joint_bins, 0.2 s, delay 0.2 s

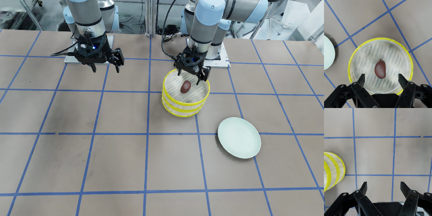R joints 101 -101 118 -108 -90 11, 368 -166 217, 0 1 -100, 0 -100 -1, 87. L joints -100 -81 -125 -63 90 22, 355 176 166, 0 0 -100, -53 -85 0, 88. Camera 815 16 708, -50 6 -87, 2 100 6

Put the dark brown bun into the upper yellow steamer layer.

128 128 128 128 128 128 254 128 129 129 126 128 128 255
